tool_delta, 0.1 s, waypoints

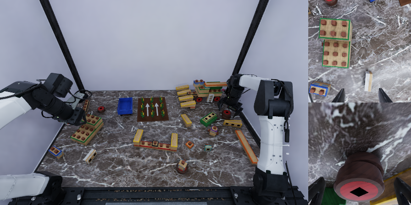R 444 624 626, -1 100 0, 69 0 -72, 85. L -328 453 415, 11 91 39, 96 0 -27, 43. Camera 660, -1 65 76, 100 1 0

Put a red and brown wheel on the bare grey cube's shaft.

R500500500500501499460 L500500500500501500501
